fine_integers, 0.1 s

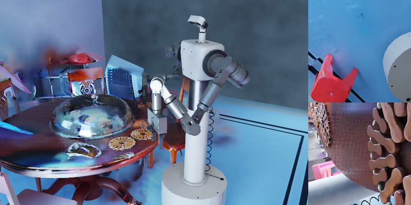R 230 -547 60, 30 83 -47, -15 -44 -88, 93. L 477 433 170, -1 2 -100, 0 -100 -2, 94. Camera 948 1676 882, -32 -88 -34, -94 34 0
22987,-54738,6049,-20345,3500,-2186,9334,47693,43322,17018,-31216,12,206,9400

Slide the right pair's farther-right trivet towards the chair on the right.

22774,-55005,6763,-20488,3520,-2146,9400,47691,43323,17017,-31213,12,222,9400
